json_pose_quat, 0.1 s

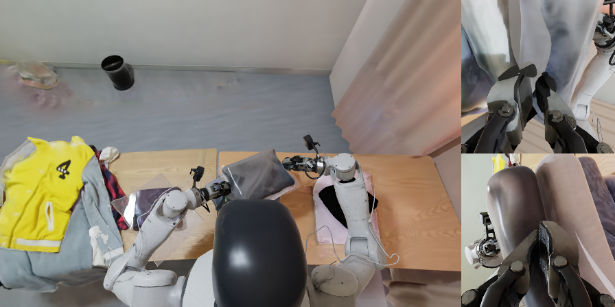R 486 -199 275, 31 84 -44, -15 -41 -90, 0. L 376 46 281, 42 -79 -44, 20 -39 90, 0. Camera 77 26 1247, 42 1 -91, -1 -100 -1
{"right": {"position": [0.486, -0.199, 0.275], "rotation": [0.522, -0.835, 0.148, -0.092], "gripper": 0.000}, "left": {"position": [0.376, 0.046, 0.281], "rotation": [0.513, 0.824, 0.203, 0.129], "gripper": 0.000}}

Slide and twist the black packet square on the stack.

{"right": {"position": [0.491, -0.189, 0.274], "rotation": [0.531, -0.834, 0.134, -0.077]}, "left": {"position": [0.368, 0.033, 0.283], "rotation": [0.519, 0.818, 0.212, 0.133]}}
